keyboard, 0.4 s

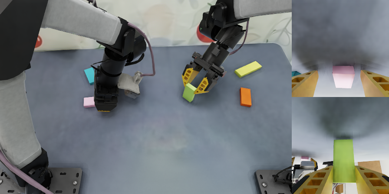R 138 477 357, -50 72 -47, 70 1 -72, 29. L -129 518 350, -33 94 -3, 15 2 -99, 63. Camera 537, 0 83 56, 100 -1 0

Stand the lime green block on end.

R> d1 s1 x29 L> f1 s1 x1
